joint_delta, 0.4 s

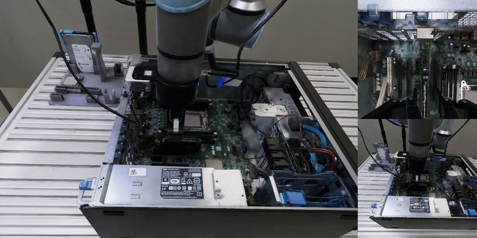R joints 61 -87 126 -130 -90 -117, 442 -92 104, -1 0 -100, -100 3 1, 31. Camera 757 -111 482, -69 6 -72, 3 100 5

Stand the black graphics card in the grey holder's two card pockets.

R500509506485499500499
